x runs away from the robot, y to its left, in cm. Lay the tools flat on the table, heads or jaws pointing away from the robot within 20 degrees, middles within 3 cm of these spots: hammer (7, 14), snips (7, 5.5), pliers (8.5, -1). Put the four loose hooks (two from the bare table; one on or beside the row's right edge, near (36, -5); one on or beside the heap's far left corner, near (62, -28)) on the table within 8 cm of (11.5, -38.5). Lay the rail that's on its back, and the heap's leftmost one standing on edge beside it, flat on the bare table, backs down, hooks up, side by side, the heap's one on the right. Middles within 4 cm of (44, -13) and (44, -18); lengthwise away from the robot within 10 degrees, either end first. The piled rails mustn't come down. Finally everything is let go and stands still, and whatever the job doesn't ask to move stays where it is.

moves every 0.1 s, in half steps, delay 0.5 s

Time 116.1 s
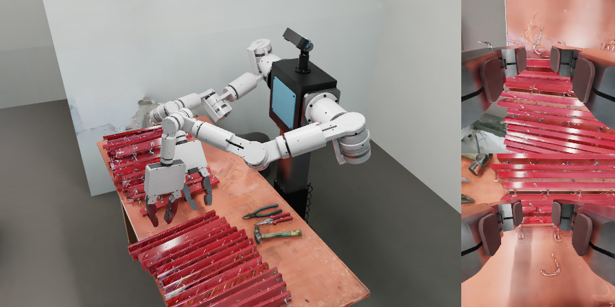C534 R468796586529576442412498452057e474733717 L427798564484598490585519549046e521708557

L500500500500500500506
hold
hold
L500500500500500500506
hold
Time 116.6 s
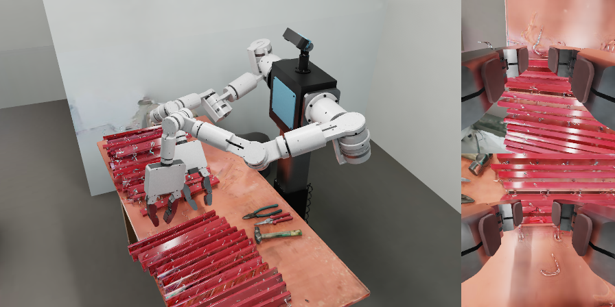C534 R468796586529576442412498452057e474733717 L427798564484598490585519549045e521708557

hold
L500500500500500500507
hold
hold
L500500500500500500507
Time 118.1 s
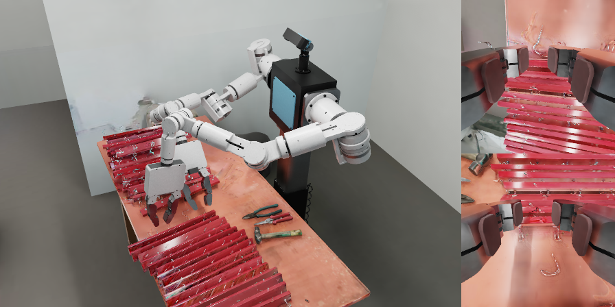C534 R468796586529576442412498452057e474733717 L427798564484598490585519549044e521708557

hold
L500500500500500500506
hold
hold
L500500500500500500506
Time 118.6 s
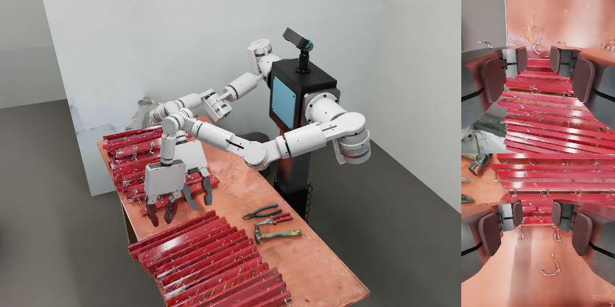C534 R468796586529576442412498452057e474733717 L427798564484598490585519549044e521708557

hold
hold
L501500498500500500506
hold
hold
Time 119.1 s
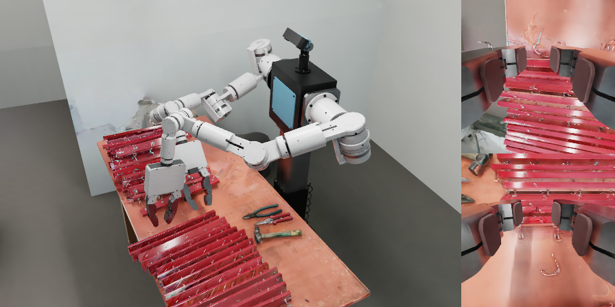C534 R468796586529576442412498452057e474733717 L427798564484598490585519549048e521708557

L500500500500500500505
hold
hold
hold
hold
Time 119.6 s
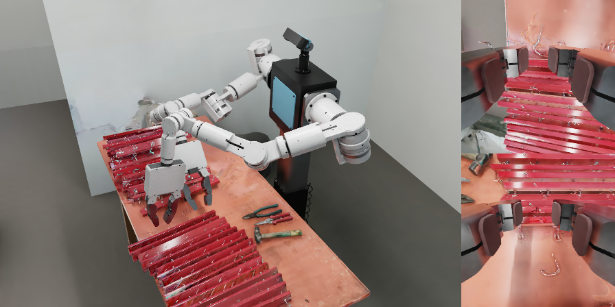C534 R468796586529576442412498452057e474733717 L427798564484598490585519549045e521708557

hold
hold
hold
hold
hold
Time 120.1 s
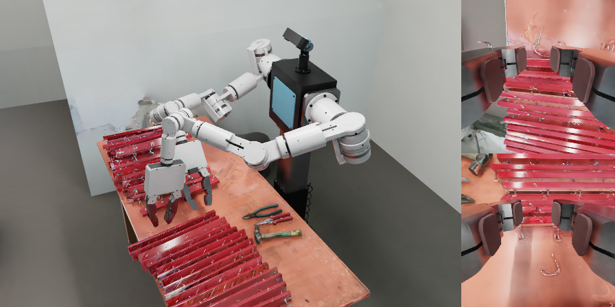C534 R468796586529576442412498452057e474733717 L427798564484598490585519549046e521708557

hold
hold
hold
L500500500500500500505
hold
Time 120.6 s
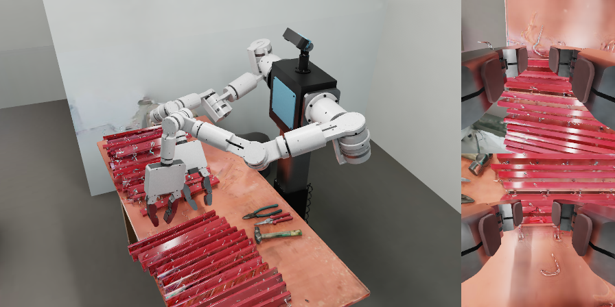C534 R468796586529576442412498452057e474733717 L427798564484598490585519549047e521708557

hold
L500500500500500500505
hold
hold
L500500500500500500507
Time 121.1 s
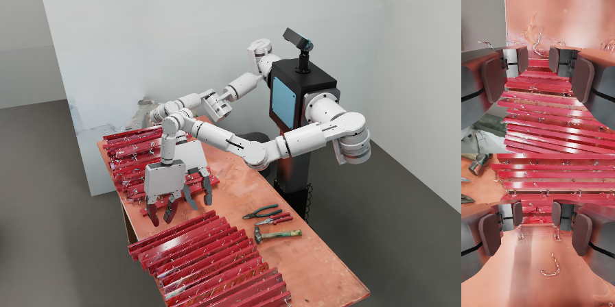C534 R468796586529576442412498452057e474733717 L427798564484598490585519549043e521708557

hold
hold
L500500500500500500506
hold
hold
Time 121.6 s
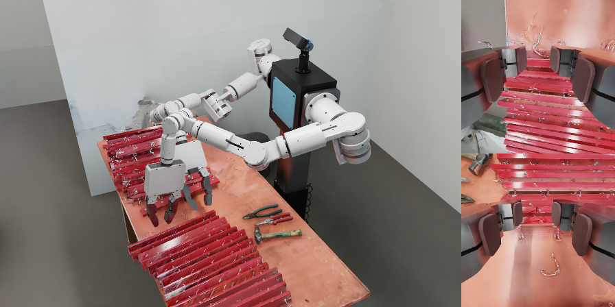C534 R468796586529576442412498452057e474733717 L427798564484598490585519549046e521708557

L500500500500500500506
hold
hold
L500500500500500500507
hold
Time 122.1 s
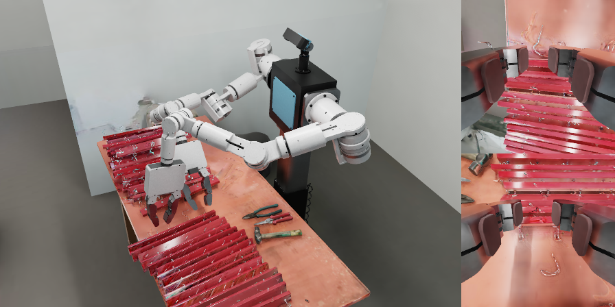C534 R468796586529576442412498452057e474733717 L427798564484598490585519549046e521708557

hold
L500500500500500500507
hold
hold
L500500500500500500506
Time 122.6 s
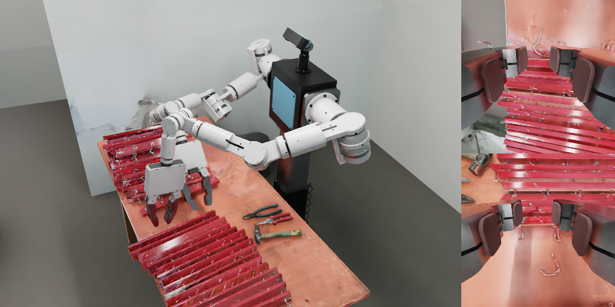C534 R468796586529576442412498452057e474733717 L427798564484598490585519549043e521708557

hold
hold
L499500502500500500506
hold
hold
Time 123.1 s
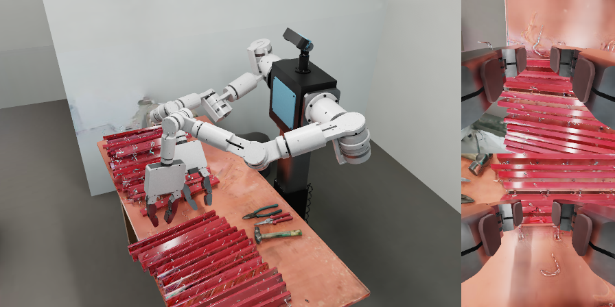C534 R468796586529576442412498452057e474733717 L427798564484598490585519549048e521708557

L500500500500500500505
hold
hold
hold
hold
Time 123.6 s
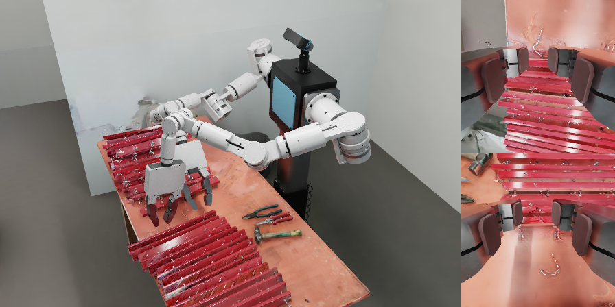C534 R468796586529576442412498452057e474733717 L427798564484598490585519549045e521708557

hold
hold
hold
hold
hold
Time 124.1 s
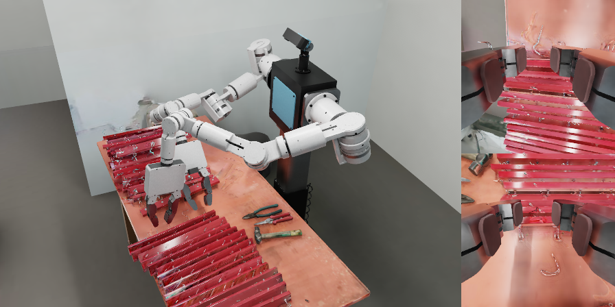C534 R468796586529576442412498452057e474733717 L427798564484598490585519549045e521708557

hold
hold
hold
hold
hold
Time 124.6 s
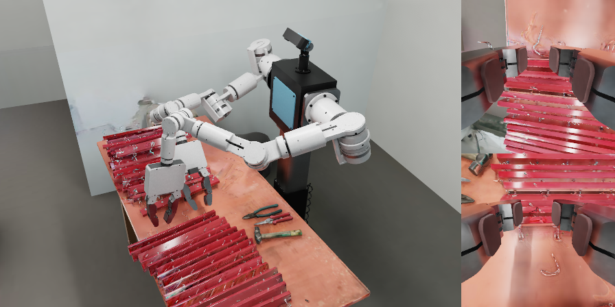C534 R468796586529576442412498452057e474733717 L427798564484598490585519549047e521708557

hold
L500500500500500500505
hold
hold
hold
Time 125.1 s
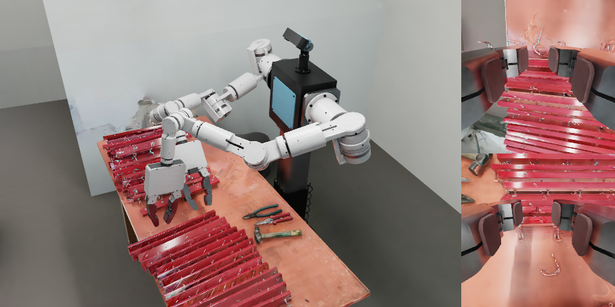C534 R468796586529576442412498452057e474733717 L427798564484598490585519549043e521708557

hold
hold
hold
hold
hold
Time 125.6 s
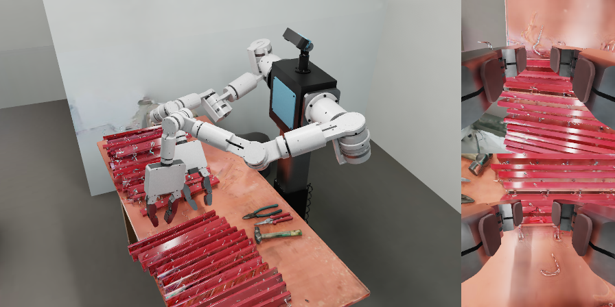C534 R468796586529576442412498452057e474733717 L427798564484598490585519549046e521708557

L500500500500500500506
hold
hold
L500500500500500500506
hold
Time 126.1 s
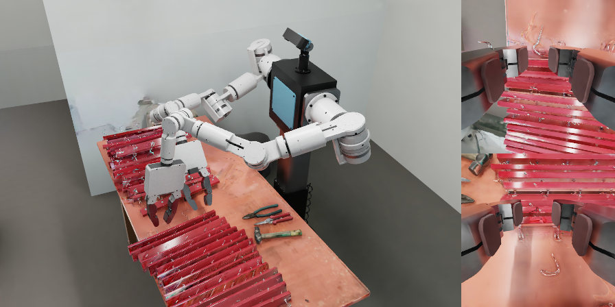C534 R468796586529576442412498452057e474733717 L427798564484598490585519549046e521708557

hold
L500500500500500500506
hold
hold
L500500500500500500507
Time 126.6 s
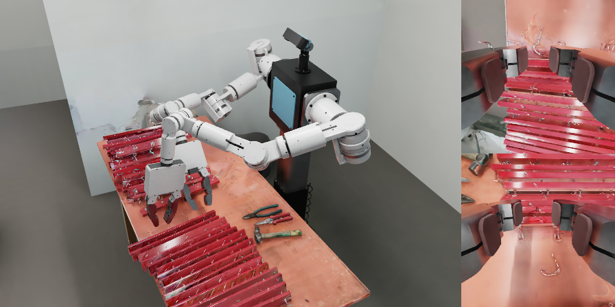C534 R468796586529576442412498452057e474733717 L427798564484598490585519549043e521708557

hold
hold
L500500500500500500507
hold
hold
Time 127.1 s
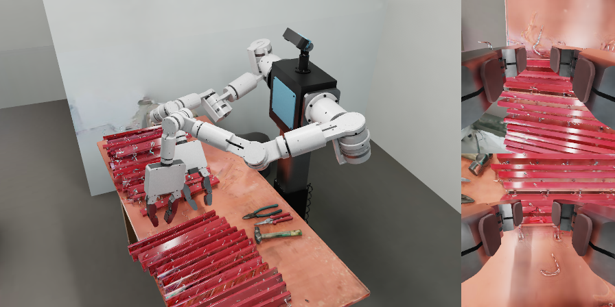C534 R468796586529576442412498452057e474733717 L427798564484598490585519549047e521708557

L501500498500500500507
hold
hold
L500500500500500500507
hold
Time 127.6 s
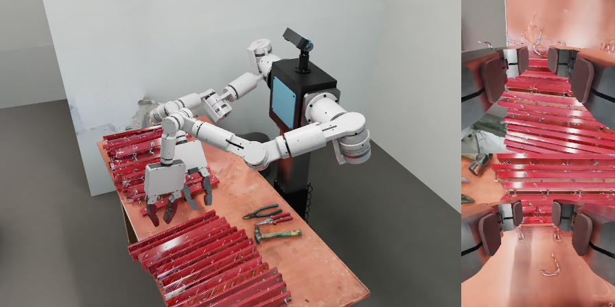C534 R468796586529576442412498452057e474733717 L427798564484598490585519549045e521708557

hold
L500500500500500500506
hold
hold
L499500502500500500505
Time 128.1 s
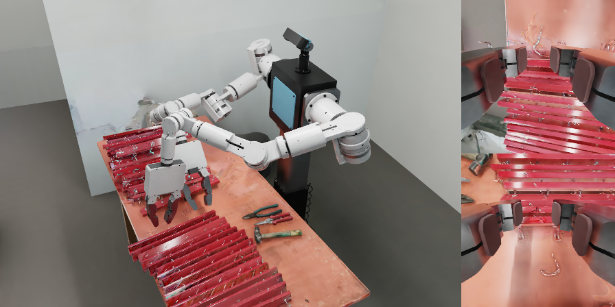C534 R468796586529576442412498452057e474733717 L427798564484598490585519549044e521708557

hold
hold
hold
hold
hold
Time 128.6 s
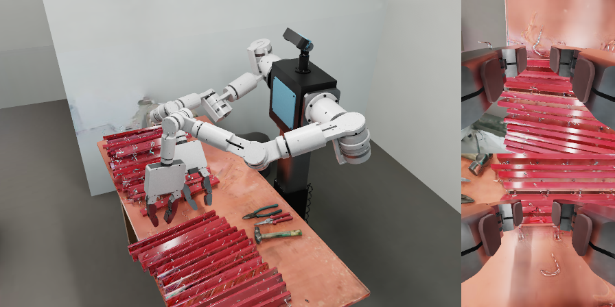C534 R468796586529576442412498452057e474733717 L427798564484598490585519549048e521708557

hold
hold
hold
hold
L501500498500500500505
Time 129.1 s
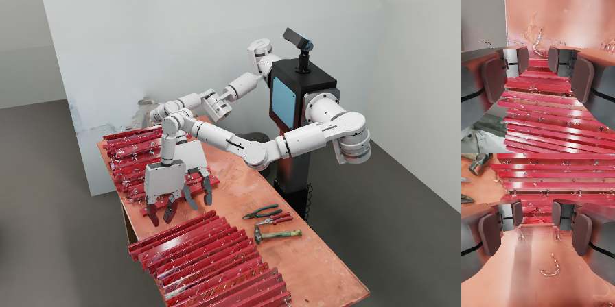C534 R468796586529576442412498452057e474733717 L427798564484598490585519549044e521708557

hold
hold
L499500502500500500506
hold
hold
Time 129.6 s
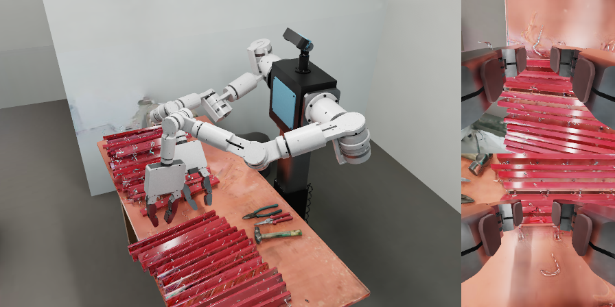C534 R468796586529576442412498452057e474733717 L427798564484598490585519549046e521708557

L500500500500500500507
hold
hold
L500500500500500500506
hold
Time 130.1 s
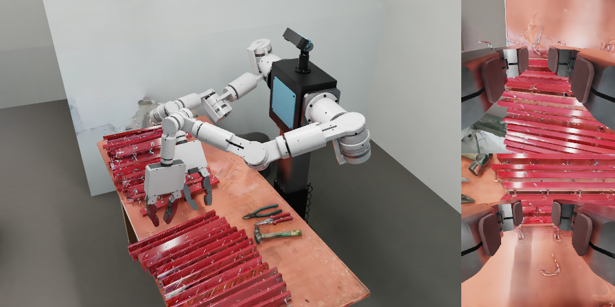C534 R468796586529576442412498452057e474733717 L427798564484598490585519549045e521708557

hold
L500500500500500500506
hold
hold
L500500500500500500507
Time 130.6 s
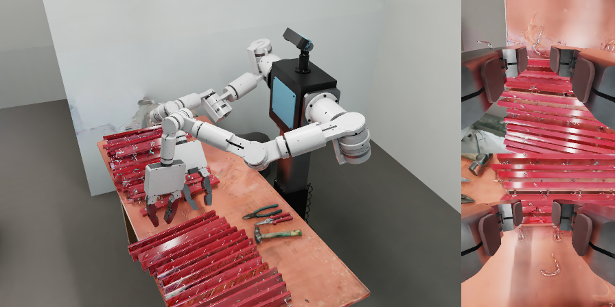C534 R468796586529576442412498452057e474733717 L427798564484598490585519549044e521708557

hold
R503504499498500499492 L496512499500500500488
R503506497497500497492 L491522497500500500493
R504508495 L491526495500500500516
R501508496497500497500 L491524495
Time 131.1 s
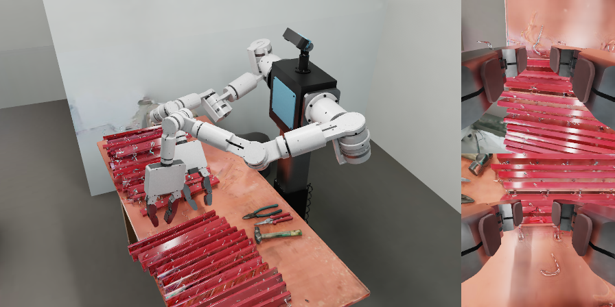C534 R468796586529576442412498452057e474733717 L427798564484598490585519549048e521708557

R501506496 L491522497500500500505
R501506496496498499500 L492520497
R501506496 L494518498
R503506499499500497500 L494518498498500499509
R503504497 L494514498e498488518
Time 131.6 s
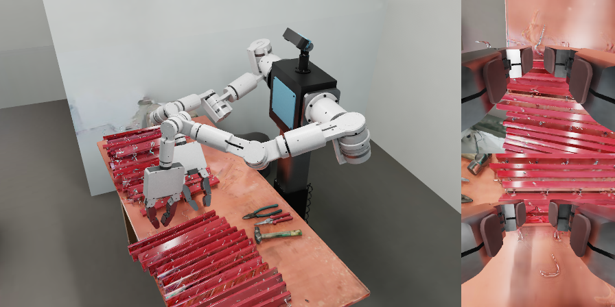C534 R467798585530575441412498452048e474734718 L425802563484598490585519550032e521708558

L498510499501500498505
R501506496497500497494e497502509 L499506496500500500495
R502510494495500496494e496506511 L501508496500500500495e502512494
R501516498497500497505 L503514497500500500505
R500500500500500500500 L500500500
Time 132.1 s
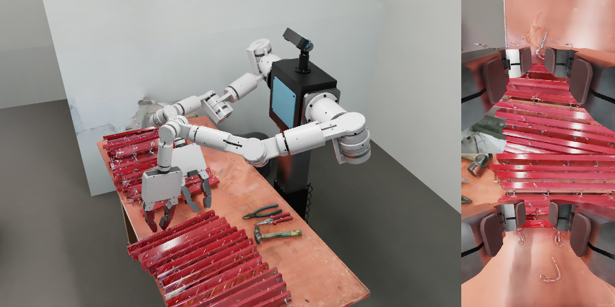C534 R468799585531573440412498452048e474736718 L423807564484598490585519550033e521708561

R500500500 L500500500
L499488502
L500490500
L498496499
hold
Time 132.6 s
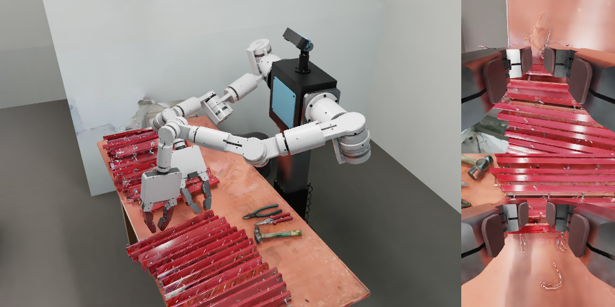C534 R469800583533571438412499452040e474737719 L422808563483598490585520549027e521707562

Le501508492
Le502510490
Le502510490
Le502510490
Le502508490
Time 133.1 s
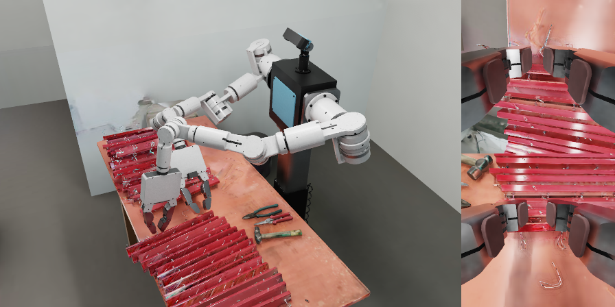C534 R468800583533571438412498452040e474736719 L422807562484598489585520550028e520706563

Le502508488
Le502510488
L500500500500500500505e502510490
Le502510488
Le502508488
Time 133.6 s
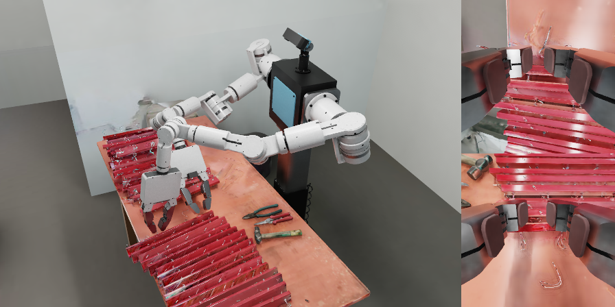C534 R468800583533571438412498452040e474736719 L422807563484598490585519550030e520706563

L501500498499500502506e502508488
L501500498e502510488
Le500500500
L501500503500500500507e500496506
Le499498504
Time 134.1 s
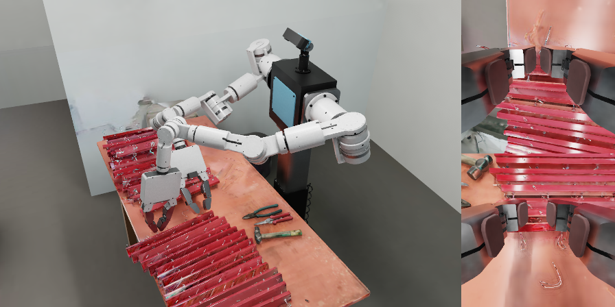C534 R468800583533571438412498452041e474736719 L422807563484598490585519550026e520706563

hold
hold
hold
L500500500500500500505
hold
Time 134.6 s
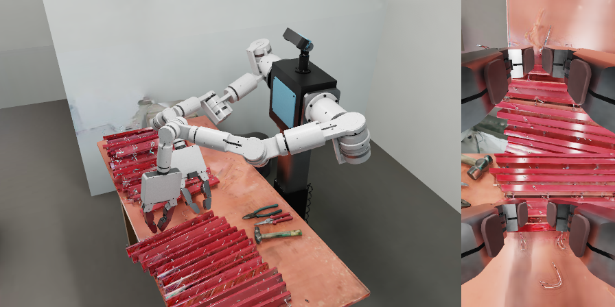C534 R468800583533571438412498452041e474736719 L422807563483598489585520549026e521707561

hold
L500498500500500500506
hold
hold
L500500500500500500507
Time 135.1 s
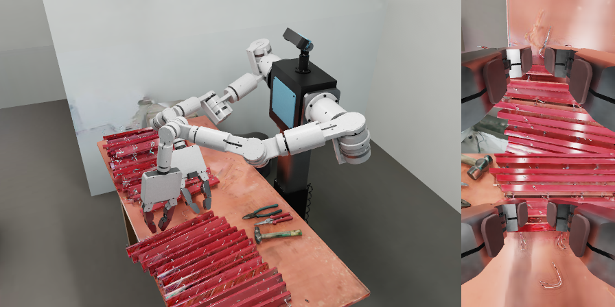C534 R468800583533571438412498452040e474736719 L422807563483598489585520549026e521707561

hold
hold
L499500502500500500507
hold
hold
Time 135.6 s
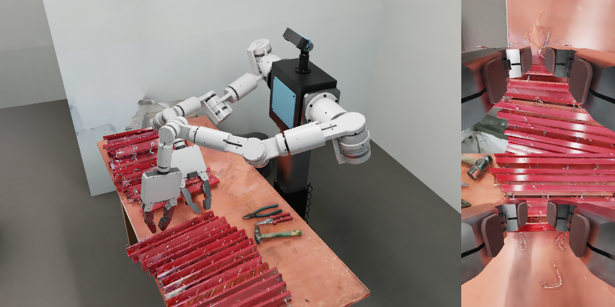C534 R468800583533571438412498452040e474736719 L422807563483598489585520549029e521707561

L501500498500500500506
hold
hold
L499500502500500500505
hold
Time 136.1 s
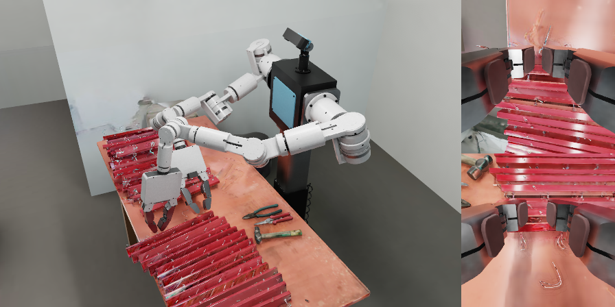C534 R468800583533571438412498452040e474736719 L422807563483598489585520549027e521707561

hold
hold
hold
L500500500500500500505
hold
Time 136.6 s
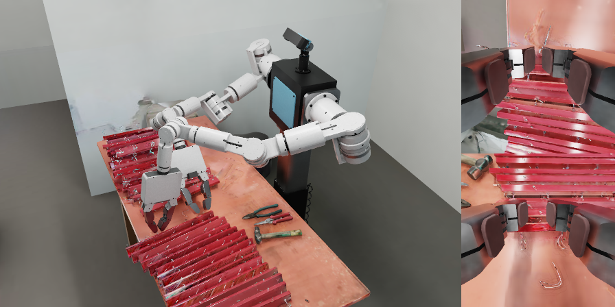C534 R468800583533571438412498452040e474736719 L422807563483598489585520549026e521707561

hold
L500500500500500500505
hold
hold
L500500500500500500506
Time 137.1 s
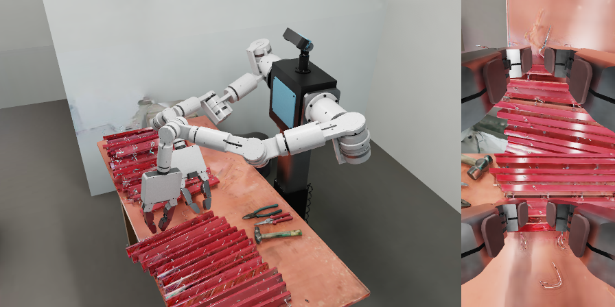C534 R468800583533571438412498452040e474736719 L422807563483598489585520549026e521707561

hold
hold
L501500498500500500507
hold
hold
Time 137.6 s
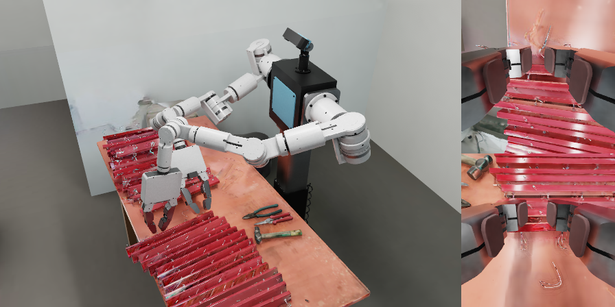C534 R468800583533571438412498452041e474736719 L422807563483598489585520549029e521707561

L499500502500500500507
hold
hold
hold
hold
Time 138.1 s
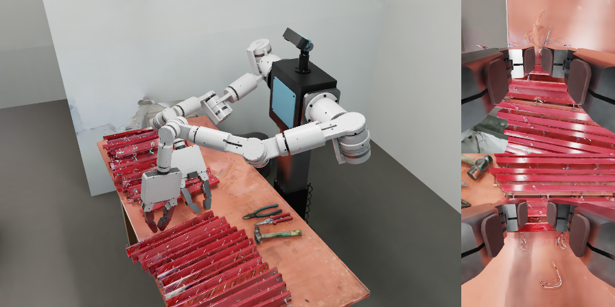C534 R468800583533571438412498452040e474736719 L422807563483598489585520549027e521707561

hold
hold
hold
L500500500500500500506
hold
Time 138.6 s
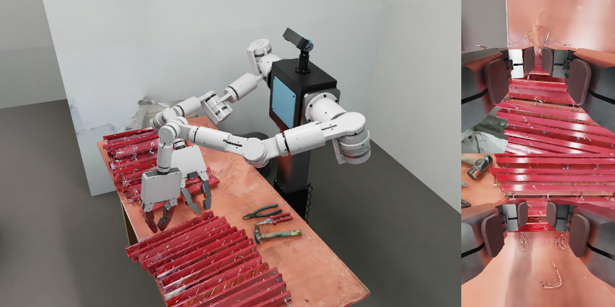C534 R468800583533571438412498452040e474736719 L422807563483598489585520549027e521707561

hold
L500500500500500500506
hold
hold
L500500500500500500506
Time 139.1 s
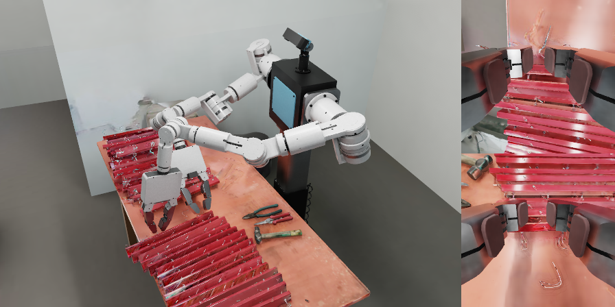C534 R468800583533571438412498452040e474736719 L422807563483598489585520549026e521707561

hold
hold
L500500500500500500505
hold
hold
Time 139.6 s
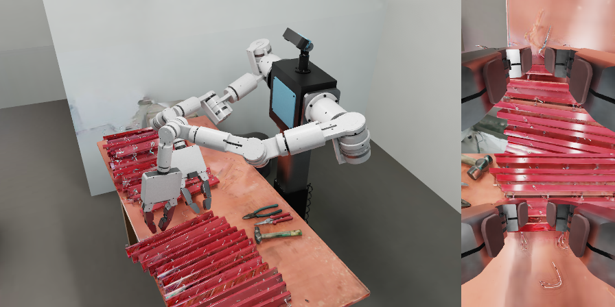C534 R468800583533571438412498452041e474736719 L422807563483598489585520549027e521707561

hold
hold
L500502500500500500505
hold
hold
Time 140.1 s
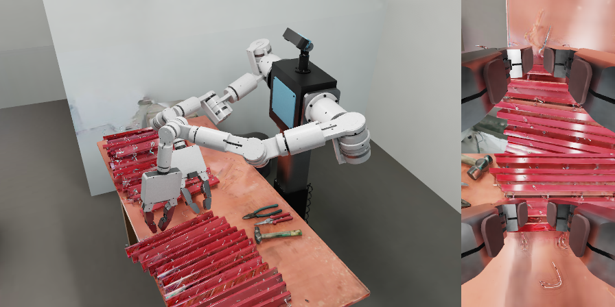C534 R468800583533571438412498452040e474736719 L422807563483598489585520549029e521707561

L500500500500500500506
hold
hold
L500500500500500500507
hold
